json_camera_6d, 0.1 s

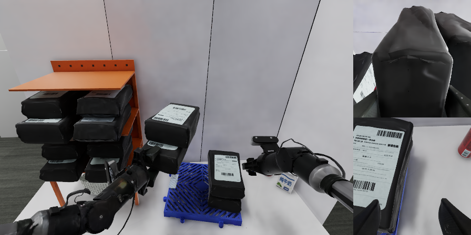R 282 177 636, 0 35 94, 100 -2 1, 55. L -62 122 537, 49 -35 80, 1 -91 -41, 57. Camera 683, -1 -89 -45
{"right": {"position": [0.282, 0.177, 0.636], "rotation": [-0.020, -0.935, 0.353, 1.000, -0.019, 0.006], "gripper": 0.055}, "left": {"position": [-0.062, 0.122, 0.537], "rotation": [-0.870, -0.208, 0.446, 0.007, -0.912, -0.410], "gripper": 0.057}}

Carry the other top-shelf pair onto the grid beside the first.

{"right": {"position": [0.282, 0.177, 0.636], "rotation": [-0.020, -0.935, 0.354, 1.000, -0.019, 0.005], "gripper": 0.055}, "left": {"position": [-0.051, 0.146, 0.551], "rotation": [-0.882, -0.211, 0.422, 0.013, -0.905, -0.424], "gripper": 0.017}}
